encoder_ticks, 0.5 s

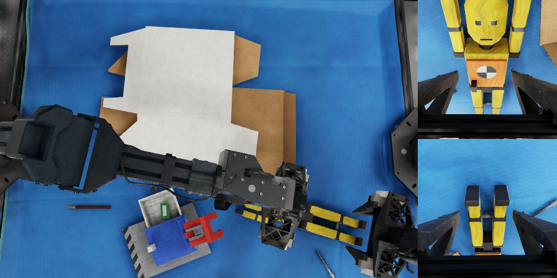R joints 51 -9 57 -18 38 -99, -153 -283 48, 5 22 -98, -96 27 1, 64. L joints -9 53 -43 -3 66 -172, -116 -145 46, -8 -23 -97, 96 -29 -1, 63. Camera -129 24 789, 20 -2 -98, 1 -100 2
2628,1950,2692,1839,2479,918,64,1942,2655,1554,2015,2797,87,63

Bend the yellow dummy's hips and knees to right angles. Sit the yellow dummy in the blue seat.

2628,2005,2704,1797,2416,960,64,1944,2686,1536,2016,2781,89,64
